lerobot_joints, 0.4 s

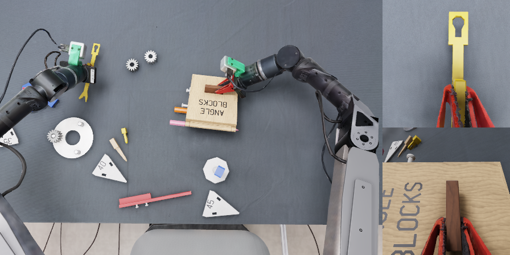R joints 21 156 -122 47 -61 -57, 501 -85 87, -19 80 -57, 88 -12 -47, 12. L joints -22 134 -96 32 49 -38, 588 340 63, 49 -11 -87, -22 -98 0, 10. Camera 279 0 995, 11 1 -99, -2 -100 -1
{"right_j1.pos": 20.6, "right_j2.pos": 156.5, "right_j3.pos": -121.7, "right_j4.pos": 47.1, "right_j5.pos": -60.9, "right_j6.pos": -56.9, "right_grip.pos": 12, "left_j1.pos": -22.1, "left_j2.pos": 134.3, "left_j3.pos": -95.6, "left_j4.pos": 32.2, "left_j5.pos": 48.7, "left_j6.pos": -38.2, "left_grip.pos": 10}

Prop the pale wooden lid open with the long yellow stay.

{"right_j1.pos": 20.6, "right_j2.pos": 156.4, "right_j3.pos": -121.6, "right_j4.pos": 47.1, "right_j5.pos": -60.9, "right_j6.pos": -56.9, "right_grip.pos": 0, "left_j1.pos": -22.3, "left_j2.pos": 134.4, "left_j3.pos": -95.4, "left_j4.pos": 31.1, "left_j5.pos": 48.6, "left_j6.pos": -39.3, "left_grip.pos": 0}
